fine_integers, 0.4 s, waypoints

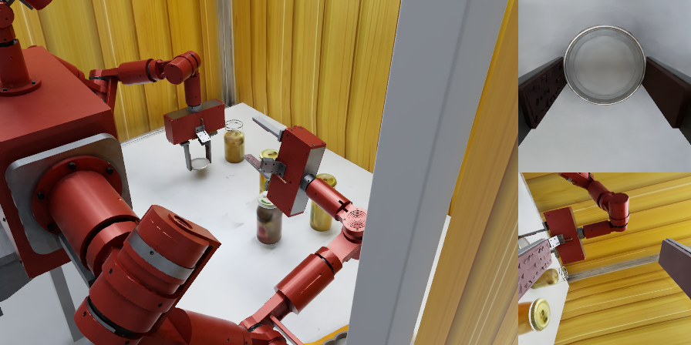R 413 -33 280, 0 100 8, 21 -8 97, 85. L 448 281 45, 0 -1 -100, -100 1 0, 57. Camera -122 -747 815, 50 65 -57, 79 -61 0
41331,-3267,27997,-2199,-20160,-21916,8457,44842,28091,4458,22059,-22278,24,5723

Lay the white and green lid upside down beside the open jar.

41341,-3245,28006,-2181,-20194,-21925,8534,44969,28567,4026,22103,-22319,29,1649
